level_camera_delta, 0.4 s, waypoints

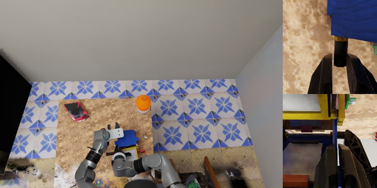R -104 1055 210, -14 67 73, -98 1 -19, 3. L -141 1087 274, 21 94 26, 20 22 -95, 13. Camera 1146, 1 90 44, 100 -2 0

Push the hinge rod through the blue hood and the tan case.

R501506498508500500497 L503499500500501500487
